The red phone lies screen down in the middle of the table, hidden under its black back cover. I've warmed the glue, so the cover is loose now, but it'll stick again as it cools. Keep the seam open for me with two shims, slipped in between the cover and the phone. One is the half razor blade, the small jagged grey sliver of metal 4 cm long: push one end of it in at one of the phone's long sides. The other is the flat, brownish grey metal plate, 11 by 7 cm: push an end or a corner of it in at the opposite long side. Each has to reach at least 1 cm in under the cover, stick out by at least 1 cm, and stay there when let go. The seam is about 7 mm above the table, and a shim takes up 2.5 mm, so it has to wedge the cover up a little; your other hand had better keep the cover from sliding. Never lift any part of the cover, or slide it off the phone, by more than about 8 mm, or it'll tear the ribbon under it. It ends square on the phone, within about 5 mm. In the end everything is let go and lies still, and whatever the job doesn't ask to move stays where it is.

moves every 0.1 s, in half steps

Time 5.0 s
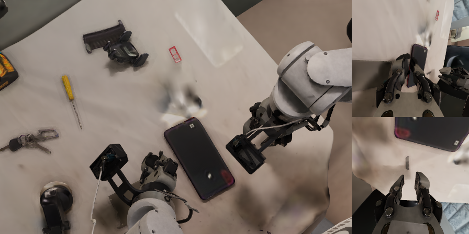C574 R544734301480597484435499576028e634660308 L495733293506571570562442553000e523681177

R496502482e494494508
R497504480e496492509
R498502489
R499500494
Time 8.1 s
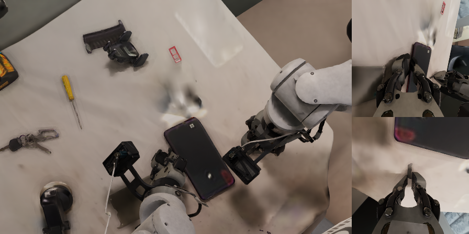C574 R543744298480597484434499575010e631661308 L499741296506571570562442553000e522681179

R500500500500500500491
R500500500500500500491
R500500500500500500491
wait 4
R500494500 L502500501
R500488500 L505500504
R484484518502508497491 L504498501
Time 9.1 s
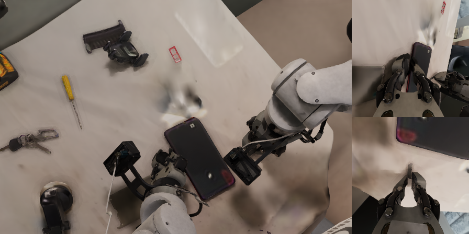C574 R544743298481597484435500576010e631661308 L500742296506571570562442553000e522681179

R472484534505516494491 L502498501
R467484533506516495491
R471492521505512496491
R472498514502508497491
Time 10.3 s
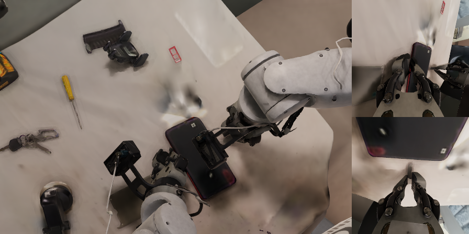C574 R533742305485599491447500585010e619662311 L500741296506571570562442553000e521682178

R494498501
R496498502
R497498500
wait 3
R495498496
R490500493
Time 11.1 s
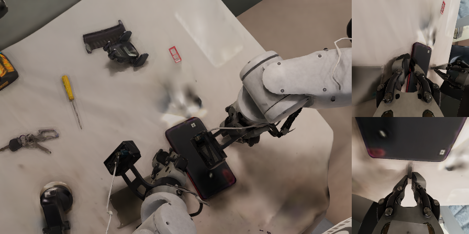C574 R532742305485598491447500585010e618662311 L500741296506571570562442553000e521682178

R489500492 L498500499
R492500494 L497500498
R495500496 L495500496
R494500498e490490510 L495500496
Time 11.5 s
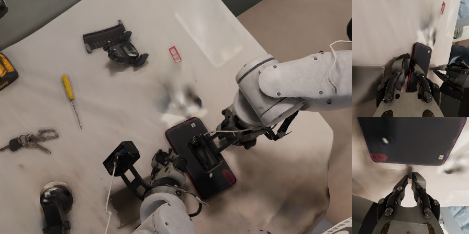C574 R531742303485598491447500585010e617662311 L499741296506571570562442553000e521682178

R494500498e489488512 L495500496
R496496499 L495500496
R495496496 L495500496
R495496496
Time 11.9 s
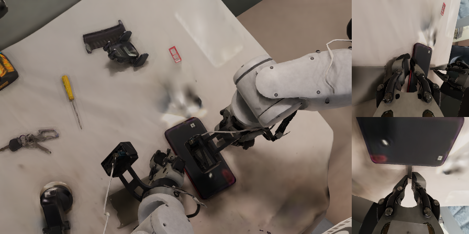C574 R530741303485599492447499585010e615661312 L498741296506571570562442553000e521682178

R495496496
R495496496
R494498495
R492498494499500502491e496488509
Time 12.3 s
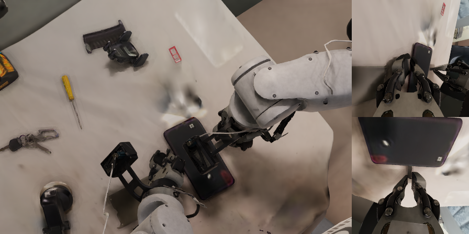C574 R529741302485598491447499585010e615661312 L498741296506571570562442553000e521682178

R492500494498500503491e496488509
R494500498
R496502499499502502491
R492502497
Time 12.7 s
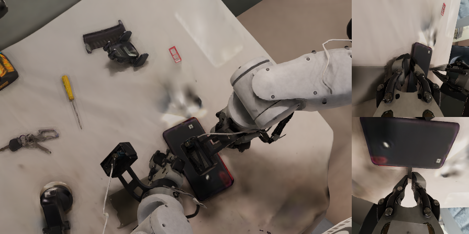C574 R528741302483598491448499585010e614660313 L498741296506571570562442553000e521682178

R492502494498500503491
R490502493
R495502496
R498500499
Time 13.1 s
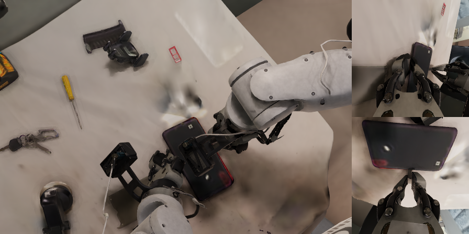C574 R526741301482598490448499585010e613660313 L498741296506571570562442553000e520682177

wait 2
R500500497500500500517 L483480490500500503500
R500502497500500500517 L464460478502500507500
R500502497500500500513 L448450473504498508500
R502490501 L451448473504498511500
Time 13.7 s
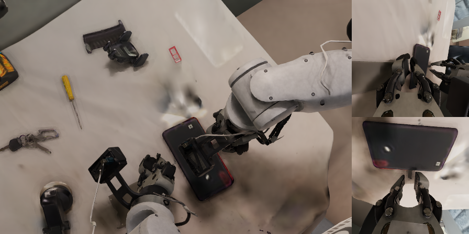C574 R526741301482598489448500585025e613660313 L492734292504570571565444551000e519681173

R502480501 L451446473506498515500
R502476504 L453446472508498516500
R486456495500500500505 L447436465510498523500
R472436484501502498505 L440424460514498531500
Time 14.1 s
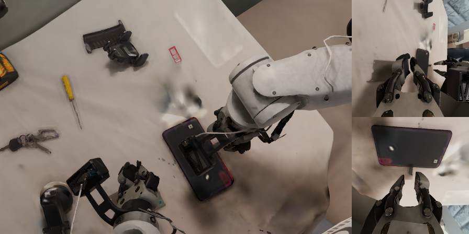C574 R526734300483598490448500586028e612659314 L482721286494565576572450548000e517679165

R451442473503500500512 L446428462513498532500
R444462468503500500509e439482511 L457438467511498528500
R455476471501500498506e445476513 L468452476509498522500
R454484475504500498510 L468454476510498523500
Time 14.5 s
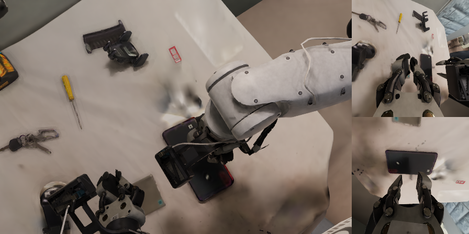C574 R516727294484598491449500586039e601656315 L474709280481556581580460545000e517675156

R446488469505502496509 L465448473512500527500
R455492471502500497506 L473460477507500520500
R453496469502500497510e435476496 L471460478509498522500
R447500467504502495510e425470493 L467450477512498527500
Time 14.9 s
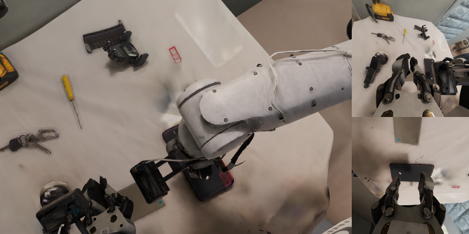C574 R506726287486599493450500587052e589654313 L468700276472545585585471543000e517671149

R454496475504500498506 L476462479507498520500
R454502475502502497510 L477462480509498522500
R447510467502502494509 L471452478512500527500
R454506468502500497506e437476477 L476464479507500520500
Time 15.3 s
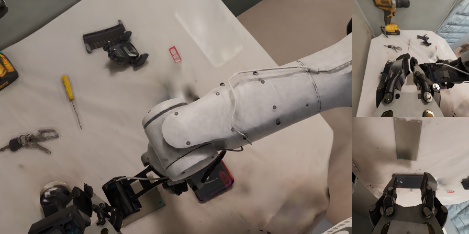C574 R495726280489599494451500587064e576652308 L463691272466534588589482542000e518667144

R459512471502502497510e441472478 L477466480507498520500
R457516480505502496509 L479462481510498523500
R458516476502502497506 L480466483507500520500
R475510483 L487480488503500512500
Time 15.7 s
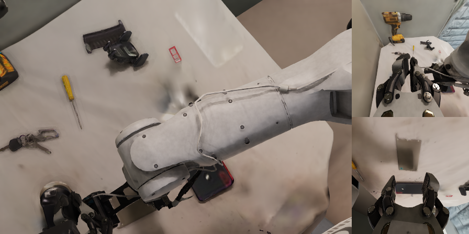C574 R487728276490599496452499588073e566649302 L460685268461524589590492542000e518664140

R486516489501500498506 L487480490504500511500
R486520492501500498506e476486485 L489480492506500512500
R487522490e476486485 L489482492504498511500
R490516500 L490486493503498510500
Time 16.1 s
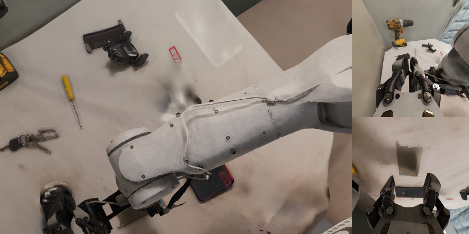C574 R485732274491600496452499588078e562648299 L458681267459518589591497542000e518662139

R491512498 L492486494504500508500
R492512494 L492488494502500507500
R494512495 L492490494502500507500
R494512495501500498500 L494488495502500507500
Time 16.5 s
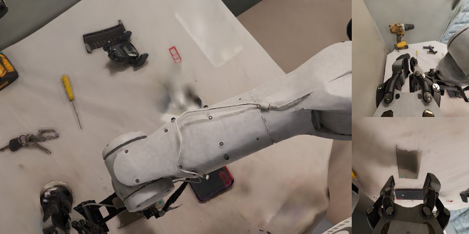C574 R483734273491600496452499588078e560648297 L457679266459515590591500542000e518662138

R494512495e485494486 L494490495502500507500
R496508495 L495494496
R499502504 L497498498
R499500504
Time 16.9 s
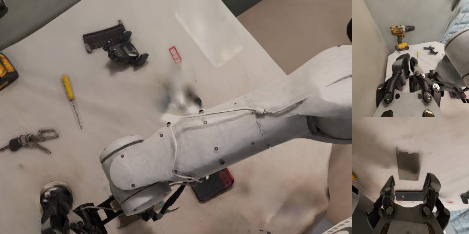C574 R482735272492600497452499587078e558648295 L456678265458513590591501542000e518661137

hold
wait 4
R501512498
R501526498
R504520498
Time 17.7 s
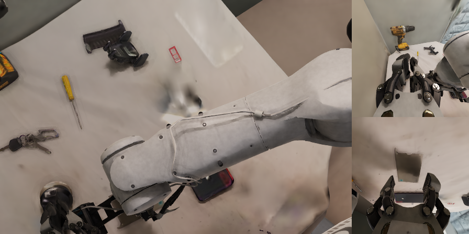C574 R482738272492600497452499588078e558649295 L456678265458513590591502542000e517661137

R504518498
R501520498
R504522498
R504514498
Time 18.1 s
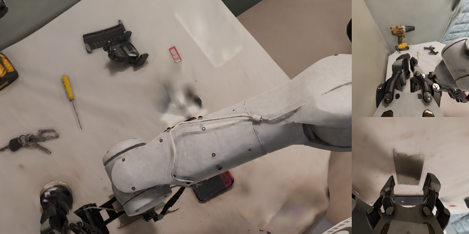C574 R483741272492600497452499588078e558650293 L456678265458513590591502542000e517661137

R501512498
R501512498
R501512498
R501510498
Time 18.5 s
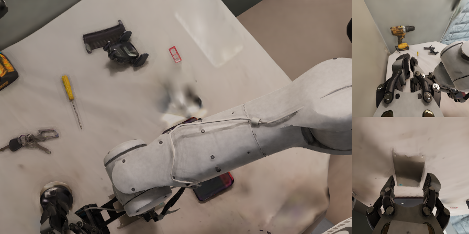C574 R482743272492600497452499588078e558651292 L456678265458513590591502542000e517661137

R501508498
R501508498
R501508498
R501508498
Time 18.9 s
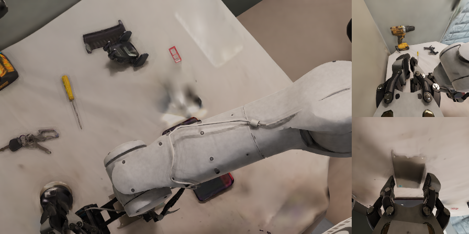C574 R482744272492600497452499588078e558651291 L456678265458513590591502542000e517661137

R501504498501500498482
R502504497501500498482
R504504501500500500488
R505506504500500500495
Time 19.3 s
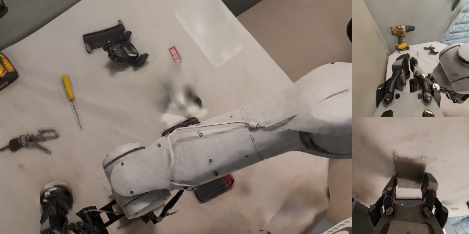C574 R482744271491600497452499588066e557651291 L456678265458513590591502542000e517661137

R505506504501500498495
R505506504501500498495
R505506504501502498505
R506506505
